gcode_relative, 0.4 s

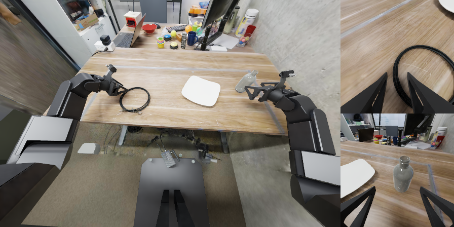R 594 -425 98, 90 25 -35, 27 -96 0, 99. L 624 298 45, 50 -50 -71, -71 -71 0, 44. Base. Camera 220 23 461, 49 0 -87, 0 -100 1

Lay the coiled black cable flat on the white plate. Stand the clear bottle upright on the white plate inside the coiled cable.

T1 G91 G1 X0.1 Y-0.2 Z0.4 A0.0 B-0.1 C0.0 S99.0
T2 G91 G1 X0.0 Y0.0 Z0.0 A0.0 B0.0 C0.0 S43.8
M100 (base) 6.7 -5.9 0.0
